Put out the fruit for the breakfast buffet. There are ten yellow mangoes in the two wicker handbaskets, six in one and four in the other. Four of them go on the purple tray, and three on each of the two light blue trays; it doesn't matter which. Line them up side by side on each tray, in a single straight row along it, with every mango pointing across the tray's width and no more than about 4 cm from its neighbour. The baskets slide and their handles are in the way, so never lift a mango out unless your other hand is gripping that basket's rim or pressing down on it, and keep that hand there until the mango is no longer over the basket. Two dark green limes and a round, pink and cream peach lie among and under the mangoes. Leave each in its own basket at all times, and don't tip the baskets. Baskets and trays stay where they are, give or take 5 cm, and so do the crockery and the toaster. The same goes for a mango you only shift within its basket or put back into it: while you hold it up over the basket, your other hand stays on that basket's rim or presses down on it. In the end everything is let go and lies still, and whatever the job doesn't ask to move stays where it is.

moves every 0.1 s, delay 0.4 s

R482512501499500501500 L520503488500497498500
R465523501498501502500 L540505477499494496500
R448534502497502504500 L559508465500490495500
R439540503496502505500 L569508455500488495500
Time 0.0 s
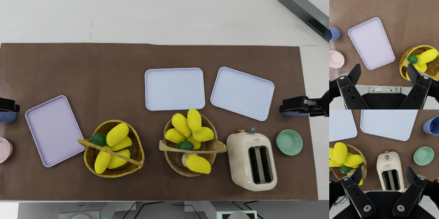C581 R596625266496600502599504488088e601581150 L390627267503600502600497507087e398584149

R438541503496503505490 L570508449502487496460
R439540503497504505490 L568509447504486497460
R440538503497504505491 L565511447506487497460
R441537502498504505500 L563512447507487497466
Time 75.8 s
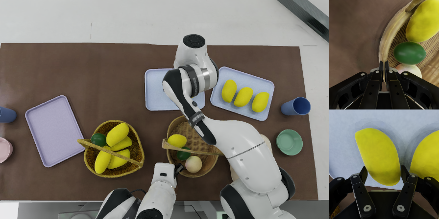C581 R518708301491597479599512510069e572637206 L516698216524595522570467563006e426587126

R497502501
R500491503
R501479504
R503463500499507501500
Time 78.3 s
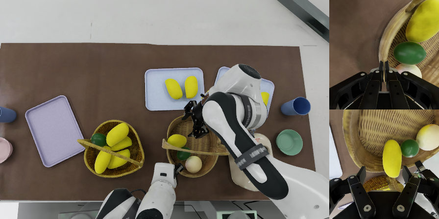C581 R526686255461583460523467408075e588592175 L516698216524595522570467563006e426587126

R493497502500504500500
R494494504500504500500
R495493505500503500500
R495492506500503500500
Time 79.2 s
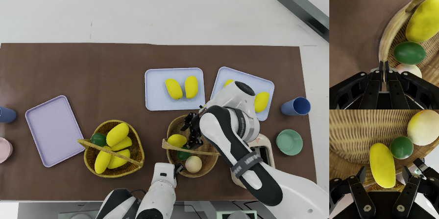C581 R524693246458580458508457410075e589590171 L516698216524595522570467563006e426587126

R498499504
R499500503
R500501502
R500502501
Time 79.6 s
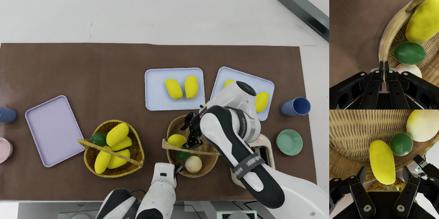C581 R523691246457581459506457410075e589589170 L516698216524595522570467563006e426587126

R500502501
R499502500
R499502500
R499502500
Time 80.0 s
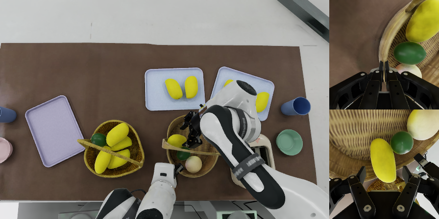C581 R523690247457581460505458410075e588589170 L516698216524595522570467563006e426587126

hold
hold
hold
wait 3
R501502497497501500508
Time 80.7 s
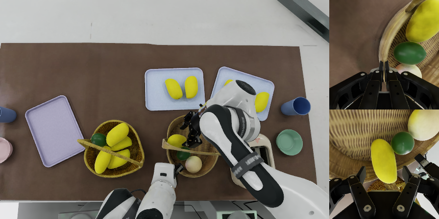C581 R523691247457581459505457410075e588590171 L516698216524595522570467563006e426587126

R501506495495503500508
R496516490495503500508
R491526486497503500500
R489529485
R489528485
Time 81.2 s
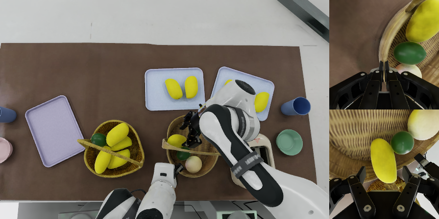C581 R522691247457580459505456410079e588590171 L516698216524595522570467563006e426587126

R492521488
R495514492
R499509495
R500506497
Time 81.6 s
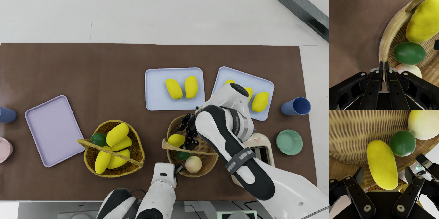C581 R520697244456578456504452412083e587591173 L516698216524595522570468563006e426587126

R501506497
R501506497
R501506497502501500460
R501505497502501500460
